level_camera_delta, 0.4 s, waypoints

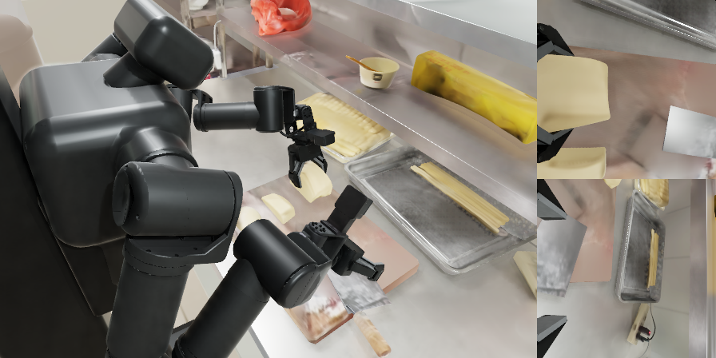R 192 626 535, 63 59 51, 62 1 -79, 107. L 125 737 896, 21 92 -33, -83 -1 -56, 82. Camera 818, 0 63 78, 100 0 0

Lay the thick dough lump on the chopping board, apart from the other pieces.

L505513496500500499484
